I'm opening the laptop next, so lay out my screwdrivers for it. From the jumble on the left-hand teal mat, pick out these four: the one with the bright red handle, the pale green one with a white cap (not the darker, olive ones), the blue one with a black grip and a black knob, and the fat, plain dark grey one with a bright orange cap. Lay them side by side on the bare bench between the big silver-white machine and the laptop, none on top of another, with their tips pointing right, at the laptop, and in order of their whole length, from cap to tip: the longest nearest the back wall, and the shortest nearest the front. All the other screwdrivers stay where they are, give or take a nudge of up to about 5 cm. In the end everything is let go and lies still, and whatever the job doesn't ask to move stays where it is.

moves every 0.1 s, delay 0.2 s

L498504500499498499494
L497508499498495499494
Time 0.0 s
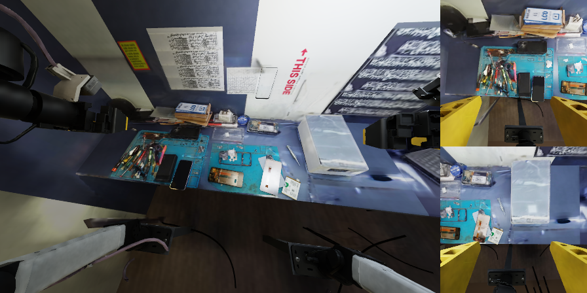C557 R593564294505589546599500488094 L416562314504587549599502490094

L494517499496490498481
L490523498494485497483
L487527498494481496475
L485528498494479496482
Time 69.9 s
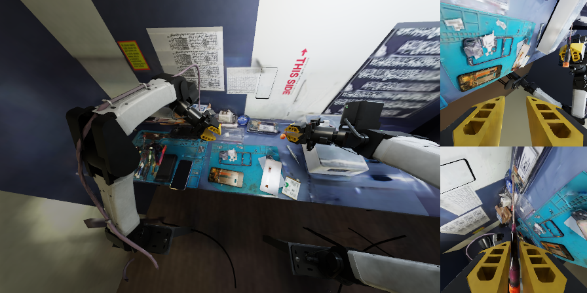C557 R561597329436550559507579440010 L489598326570563467570430514028

R547498502498508487490 L459499499508499512495
R548502502496509488490 L459499499508499513500
R549506501494509488490 L459499499508500513500
R549509501493509489490 L459499499508500513500
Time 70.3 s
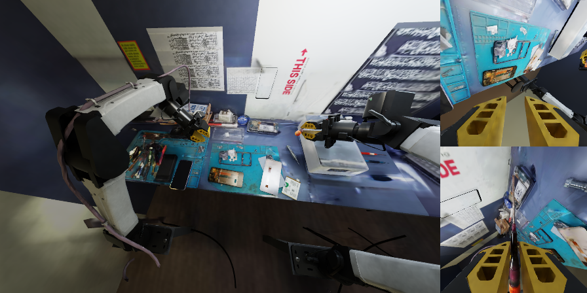C557 R575594329449560562510575435010 L477601326562573471578439514024

R549509501493509489490 L458499499508500513500
R549508500492509489490 L458500498508499513500
R549508500492509489490 L458499498508499513500
R549508500492509488490 L458499499508499514500
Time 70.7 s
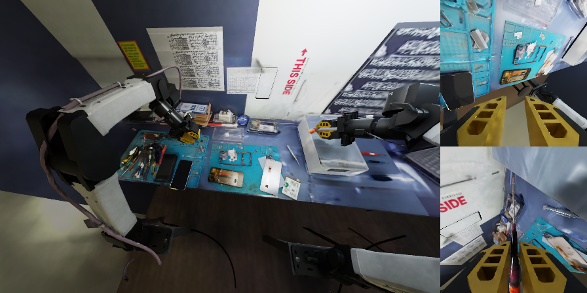C557 R589595330462570560509568427010 L466604326553581474585449514024

R549510499491509489490 L458500501508500514500
R550510498490510489490 L458501501509500514500
R551510497490510489490 L458501501509500514500
R551510497490510489490 L458500501508500514500
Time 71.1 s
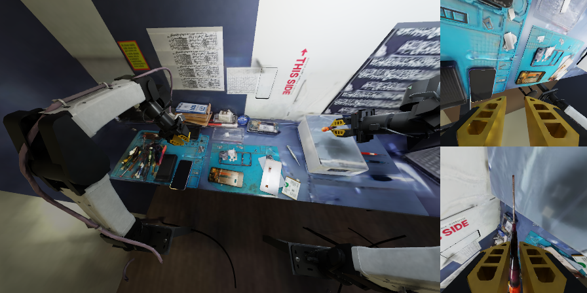C557 R604596330476579557507560420010 L454607326543588478590460514024

R551510496490510489490 L458500501508500514500
R550510496490510489490 L458500501508499514500
R550510495489510490490 L457500500508499515500
R551511495489510490490 L457499500507499515500
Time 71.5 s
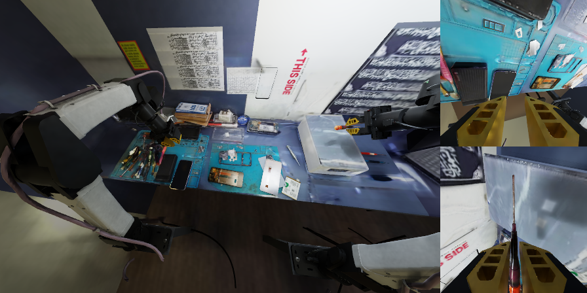C557 R619596330491585552504552415010 L443611326532593483594470515024

R551511495489511490490 L457500500507500515500
R551511493489511490490 L456500500507500515500
R551511493488511490490 L456500500507500515500
R552511493488511490490 L456499500507500515500
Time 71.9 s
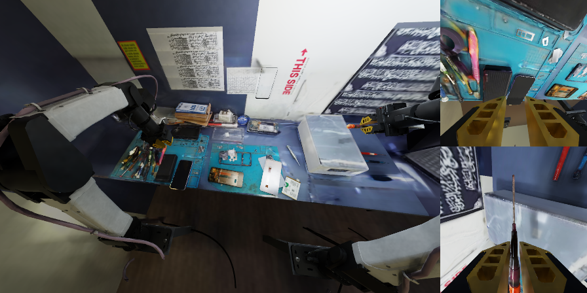C557 R633597331504590544499544410010 L431614327520597488597482516024

R552512493488512490490 L457499499506499516500
R551512492488512490490 L457499499505500515500
R551512491488512490490 L457500499505500514500
R546519492490511492490 L457501499505500510500
